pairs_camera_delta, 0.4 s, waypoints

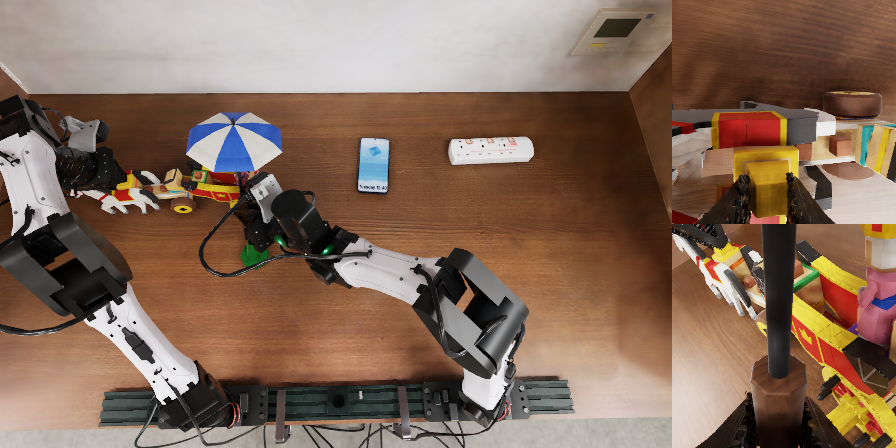R -180 -24 785, -79 -30 54, 60 -56 57, 16. L -452 -96 834, 18 9 98, 97 -18 -16, 19. Camera 860, 1 -39 -92

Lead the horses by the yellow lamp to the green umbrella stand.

R: position x=+10 y=-2 z=+9 rotation rx=-2.8 ry=+0.1 rz=-1.6 grip=-16 | L: position x=+0 y=+0 z=+0 rotation rx=-0.1 ry=+0.0 rz=+0.0 grip=-19
